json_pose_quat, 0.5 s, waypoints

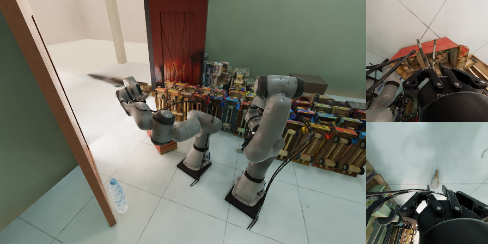R 280 -17 47, -13 39 -91, -95 -31 0, 43. L -99 673 255, 25 -18 -95, 57 82 0, 26. Camera -813 -302 980, 63 53 -56, 65 -76 0
{"right": {"position": [0.280, -0.017, 0.047], "rotation": [0.124, -0.791, 0.575, 0.169], "gripper": 0.043}, "left": {"position": [-0.099, 0.673, 0.255], "rotation": [0.149, 0.294, 0.943, -0.047], "gripper": 0.026}}

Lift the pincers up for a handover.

{"right": {"position": [0.279, -0.011, 0.090], "rotation": [0.123, -0.791, 0.575, 0.170]}, "left": {"rotation": [0.148, 0.294, 0.943, -0.047], "gripper": 0.027}}
